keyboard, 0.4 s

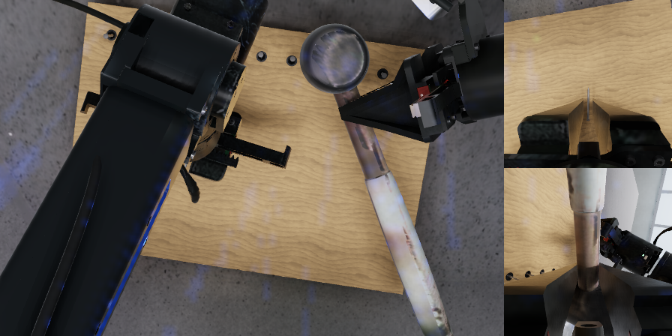R 59 587 -35, -87 44 -24, -41 -90 -15, 20. L -88 669 -78, -9 95 -31, -95 1 30, 9. Camera 708, -4 99 -14, 100 5 0

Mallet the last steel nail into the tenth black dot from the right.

R> x20 L> d1 r8 w1 i1 l1 x9
